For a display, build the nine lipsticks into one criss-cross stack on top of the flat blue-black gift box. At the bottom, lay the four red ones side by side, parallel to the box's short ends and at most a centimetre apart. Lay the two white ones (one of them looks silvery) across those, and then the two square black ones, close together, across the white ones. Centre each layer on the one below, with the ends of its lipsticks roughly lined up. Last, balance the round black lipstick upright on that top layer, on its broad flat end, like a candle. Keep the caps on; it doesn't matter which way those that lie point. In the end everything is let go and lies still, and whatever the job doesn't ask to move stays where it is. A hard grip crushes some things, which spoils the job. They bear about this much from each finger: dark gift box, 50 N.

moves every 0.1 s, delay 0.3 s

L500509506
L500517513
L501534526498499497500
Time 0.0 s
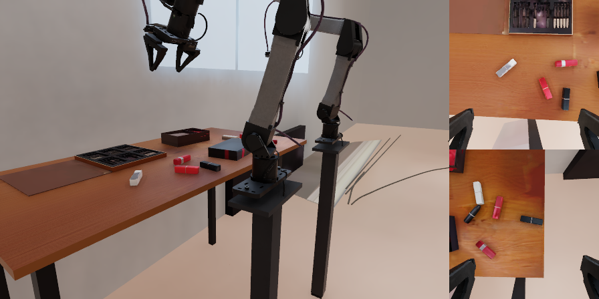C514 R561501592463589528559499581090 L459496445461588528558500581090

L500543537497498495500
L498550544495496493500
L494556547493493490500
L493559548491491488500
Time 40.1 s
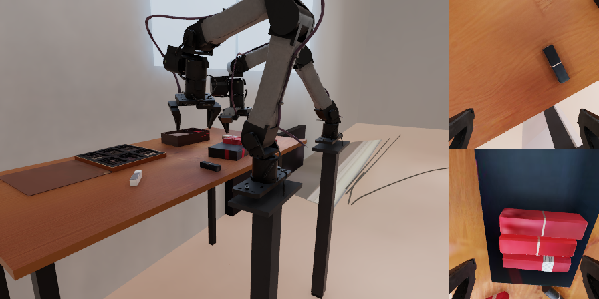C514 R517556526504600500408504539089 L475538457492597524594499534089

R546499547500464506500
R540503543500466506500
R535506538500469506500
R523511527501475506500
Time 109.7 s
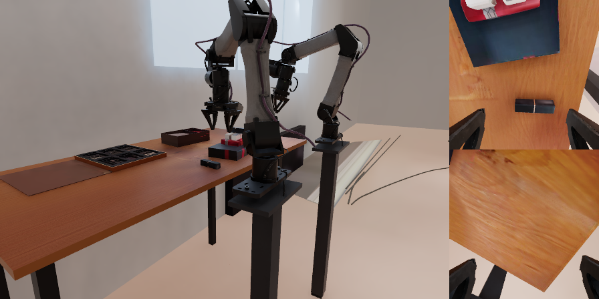C514 R560540575475597501506500600088 L496545494500600502577502436070

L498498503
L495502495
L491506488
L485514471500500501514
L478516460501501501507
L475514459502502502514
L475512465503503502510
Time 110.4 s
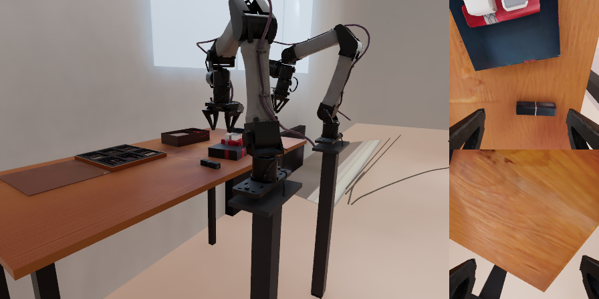C514 R560540575475597501506500600088 L496547493500600501577500436072

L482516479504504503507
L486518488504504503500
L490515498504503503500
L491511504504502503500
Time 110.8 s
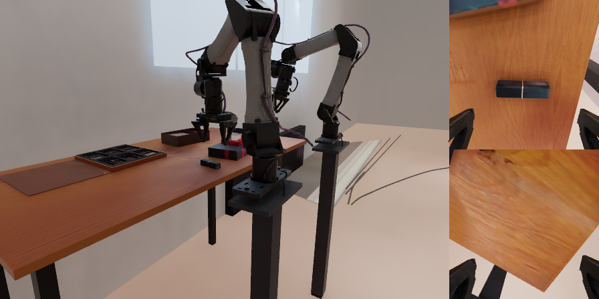C514 R559540575475597502506500600088 L489554478502600498578497437089

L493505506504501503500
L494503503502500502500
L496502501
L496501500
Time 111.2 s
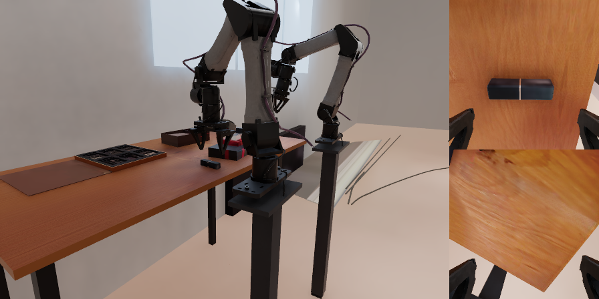C514 R559540575475597502506500600088 L488560475501600499576499435089

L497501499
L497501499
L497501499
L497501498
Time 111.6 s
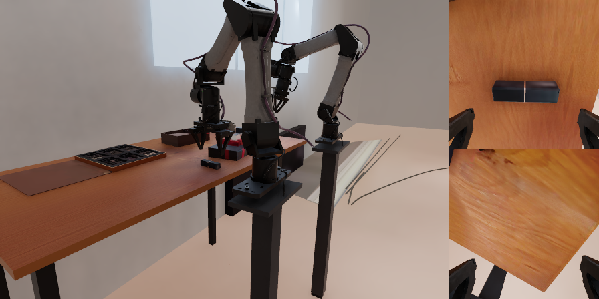C514 R559540575475597502506500600088 L487560476500600501576501434089

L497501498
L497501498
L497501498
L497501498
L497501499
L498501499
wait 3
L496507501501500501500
